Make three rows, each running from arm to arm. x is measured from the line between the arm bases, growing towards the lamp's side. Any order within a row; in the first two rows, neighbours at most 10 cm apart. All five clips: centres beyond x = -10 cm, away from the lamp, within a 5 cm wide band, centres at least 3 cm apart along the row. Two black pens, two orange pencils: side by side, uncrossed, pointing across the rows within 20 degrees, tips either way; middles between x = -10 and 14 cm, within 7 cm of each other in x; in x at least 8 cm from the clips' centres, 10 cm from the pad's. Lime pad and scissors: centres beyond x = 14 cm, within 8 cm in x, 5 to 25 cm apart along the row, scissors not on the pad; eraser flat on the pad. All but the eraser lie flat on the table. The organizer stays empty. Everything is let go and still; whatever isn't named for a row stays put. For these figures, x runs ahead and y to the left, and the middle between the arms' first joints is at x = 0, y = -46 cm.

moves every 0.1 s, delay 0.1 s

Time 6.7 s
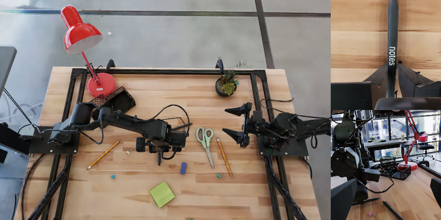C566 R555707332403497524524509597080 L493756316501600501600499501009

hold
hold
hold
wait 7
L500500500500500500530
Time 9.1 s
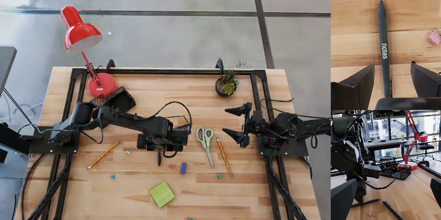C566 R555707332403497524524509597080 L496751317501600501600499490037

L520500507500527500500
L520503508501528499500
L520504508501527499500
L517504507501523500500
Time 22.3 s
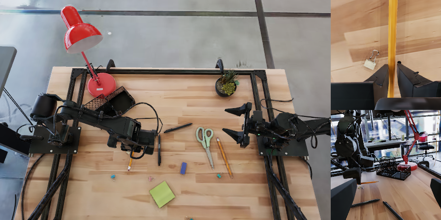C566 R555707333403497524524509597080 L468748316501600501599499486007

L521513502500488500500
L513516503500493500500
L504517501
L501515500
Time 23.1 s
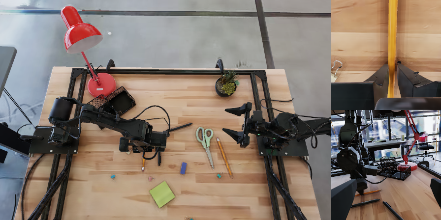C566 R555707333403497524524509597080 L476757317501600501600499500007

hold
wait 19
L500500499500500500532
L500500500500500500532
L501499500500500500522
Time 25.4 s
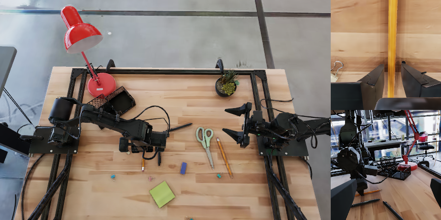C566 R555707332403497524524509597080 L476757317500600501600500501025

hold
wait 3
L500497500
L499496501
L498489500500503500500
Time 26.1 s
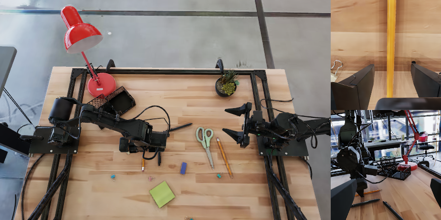C566 R555707332403497524524509597080 L476756317501600501600499501038

L496484499500505500500
L489487498500514500500
L484492497500521500500
L479497496501528500500
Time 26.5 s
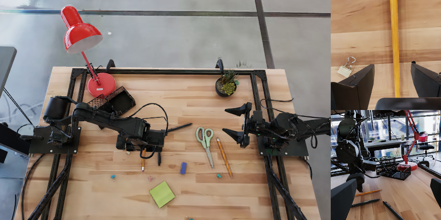C566 R555707332403497524524509597080 L473751316500600501599500488038

L475500496501532500500
L474503494500533500500
L477503495500532499500
L482504496500524499500
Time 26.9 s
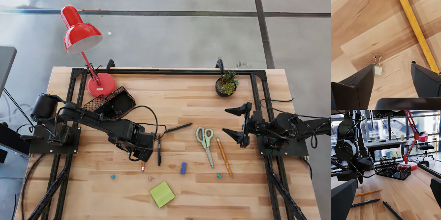C566 R555707332403497524524509597080 L463752314500600501585500447038

L486504497500518500500
L492503499501509500500
L497501499500504500500
hold
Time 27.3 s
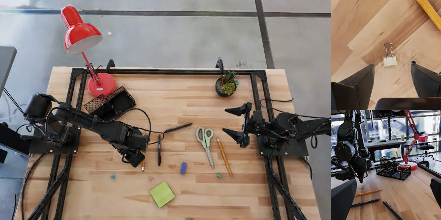C566 R555707332403497524524509597080 L458753313500600501571500430038

hold
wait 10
L500506500500495500495
L500512500500490500495
L500512499500492500492
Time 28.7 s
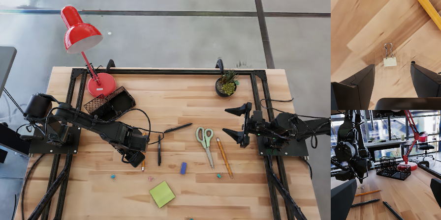C566 R555707333403497524524509597080 L458754313501600501574500433035

L500508499500496500492
L499504500500499500492
L499502500500500500492
L500500500500500500492
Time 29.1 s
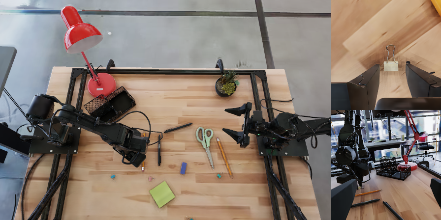C566 R555707333403497524524509597080 L458757313501600501578500437025

L501500500500500500492
L501500500500500500492
L500500499500500500492
L500498500500500500493
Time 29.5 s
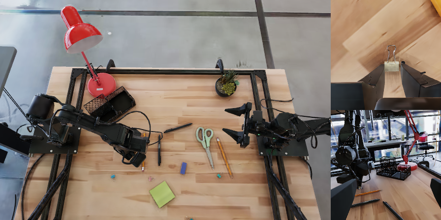C566 R555707333403497524524509597080 L458757313501600501578500437015

L499496500500500500494
L500490496500503500495
L502483492500507500495
L504483479500519500506
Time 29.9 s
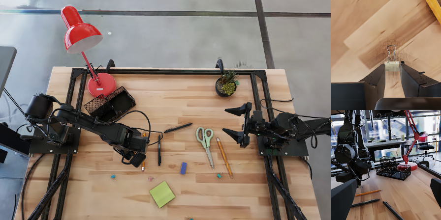C566 R555707333403497524524509597080 L458754312501600501576500436014

L505486470501528500500
L508492459501537499500
L509497454500542500500
L508503457500540500500
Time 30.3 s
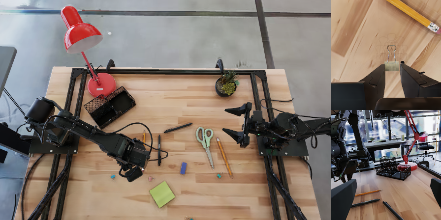C566 R555707333403497524524509597080 L460750299501600501544500410014

L507505463500535500500
L504509475500522500500
L503513485500513500500
L501513495500505500500
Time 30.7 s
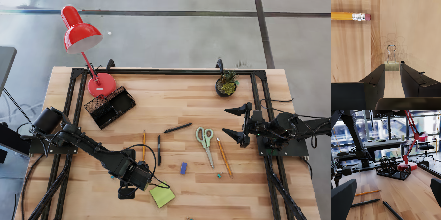C566 R555707333403497524524509597080 L462753286501600500503500400014

L500512499
L500508499
L500505500
hold
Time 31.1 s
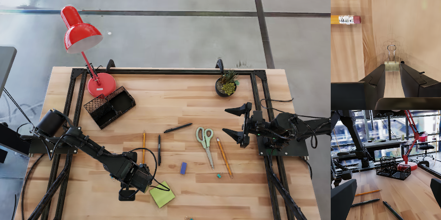C566 R555707333403497524524509597080 L463757285501600500501500400014

hold
hold
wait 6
L500500500500500500540
L500500500500500500540
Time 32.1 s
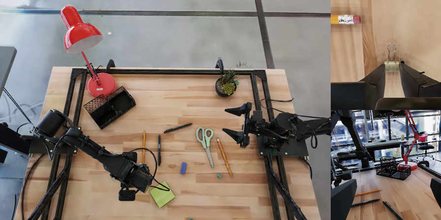C566 R555707333403497524524509597080 L462757285501600500501500400019

L500501500500500500540
L500500500500500500535
L500500500500500500523
L499500499500500500510
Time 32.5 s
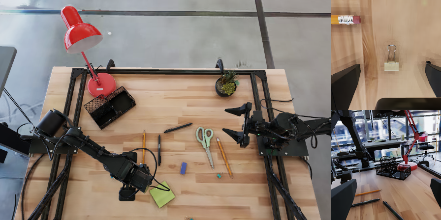C566 R555707333403497524524509597080 L463757285501600500501500400073

hold
hold
hold
hold
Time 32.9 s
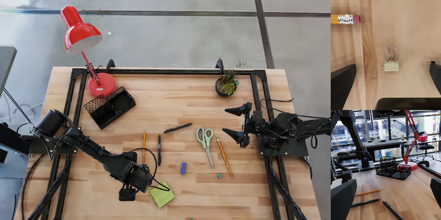C566 R555707333403497524524509597080 L462757285501600500501500400079

L500495500
L501490501
L504481498500503500500
L507474496500506500500
L516477492501515499500
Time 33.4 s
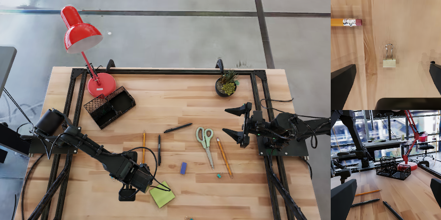C566 R555707333403497524524509597080 L464752285501600500499500400079

L525484488501521498500
L535492484501528498500
L539498482501533498500
L541501481501535498500
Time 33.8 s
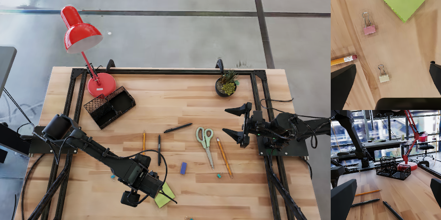C566 R555707333403497524524509597080 L474746280503600500468501405079

L542500480500535498500
L539502482500532498500
L536503483500530498500
L525506489500521498500
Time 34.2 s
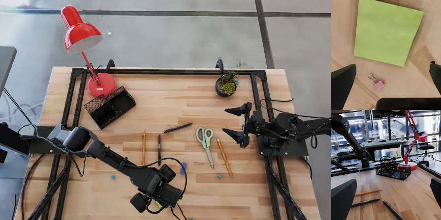C566 R555707333403497524524509597080 L490747273505600499428503431079

L517506492499514498500
L508507496500506500500
L503507498
L501504499
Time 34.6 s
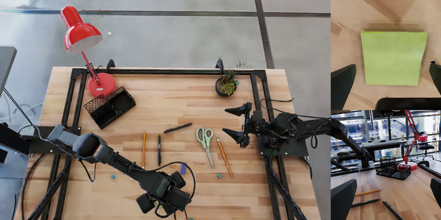C566 R555707333403497524524509597080 L496750270505600498417503444079

L500503500
hold
hold
hold
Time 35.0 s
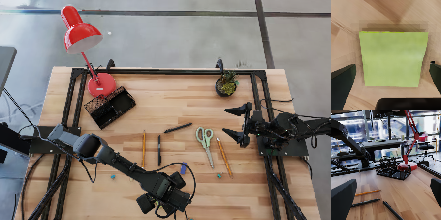C566 R555707333403497524524509597080 L496751270505600498417503444079

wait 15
L500502501501500501500
L499503500501500503500
L499503501501500503500
L500503500
L499505500
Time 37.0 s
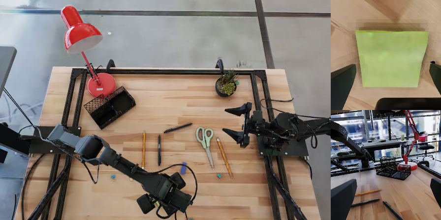C566 R555707333403497524524509597080 L495752270502600499417501444079

L500504500
L500505499
L500505501
L500505499
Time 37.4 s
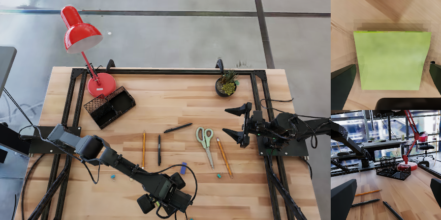C566 R555707332403497524524509597080 L495754270502600499417501444079

L499504499
L500504500
L500504499
L500504500
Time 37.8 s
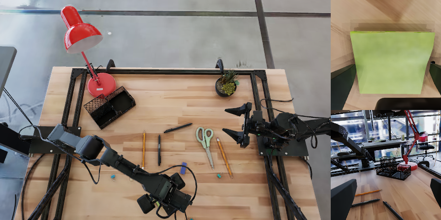C566 R555707332403497524524509597080 L495756270502600500417501444079

L500505500
L500505500
L500505500
L500500500
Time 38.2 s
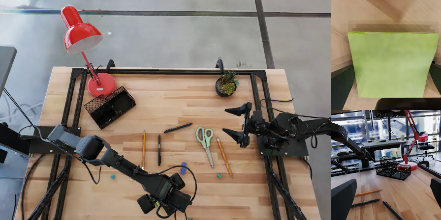C566 R555707332403497524524509597080 L495758270502600499417501444079

L500500500
hold
hold
hold
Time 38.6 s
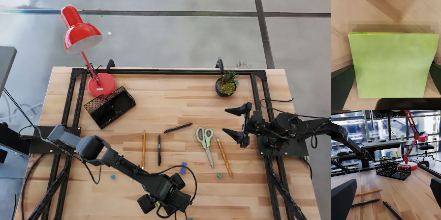C566 R555707332403497524524509597080 L495758270502600499417501444079

L500501499500500500494
L500501500500500500494
L500501500500500500488
L500501500500500500488
L500500500500500500488
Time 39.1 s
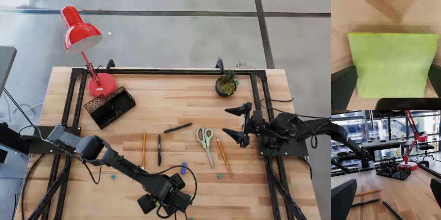C566 R555707333403497524524509597080 L495758270502600499417501444072

L499499500500500500488
L500500500500500500494
L500500500500500500494
L500500500500500500494
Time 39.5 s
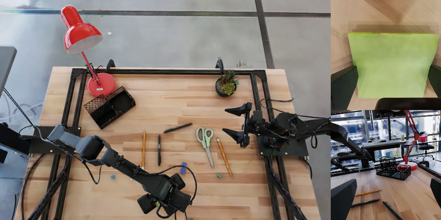C566 R555707333403497524524509597080 L496758270502600499417501444071

L499501502500500500504
L501497501
L499495500
L499487505
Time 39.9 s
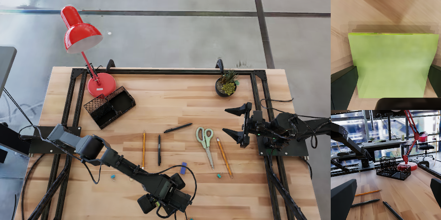C566 R555707333403497524524509597080 L495757270502600499417501444071

L500478510500501500500
L501476526500504500500
L502479538501507500500
L504489553501509500500
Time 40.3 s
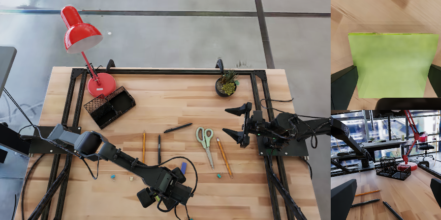C566 R555707333403497524524509597080 L496750277502600499415501447071

L502495558501510500500
L502500563501511500500
L503499564501511500500
L503499564501511500500
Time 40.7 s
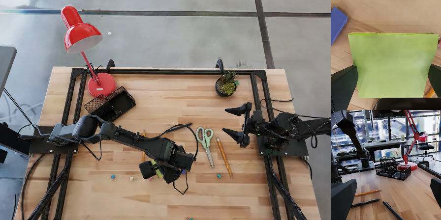C566 R555707333403497524524509597080 L497748301501600500408501460071

L503498564501511500500
L502499563501511500500
L503499563501511500500
L502499564501511500500
